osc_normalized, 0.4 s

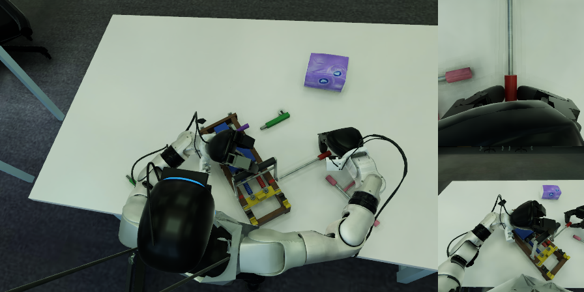R 330 -267 31, -5 34 -94, 79 59 17, 13, tips -27 77 127, -27 97 122, -56 44 53. L 206 -84 152, -27 -80 -54, -45 -39 80, 17, tips 22 70 121, 27 98 122, 53 40 49. Camera -98 -164 902, 42 21 -88, 20 -97 -14

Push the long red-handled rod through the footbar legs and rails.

[0.000, 0.000, 0.000, 0.000, 0.000, 0.000, 1.00, 0.000, 0.000, 0.000, 0.000, 0.000, 0.000, 0.000, 0.000, 0.000, -0.020, 0.023, -0.025, -0.044, -0.039, -0.003, 1.00, 0.000, 0.000, 0.000, 0.000, 0.000, 0.000, 0.000, 0.000, 0.000]
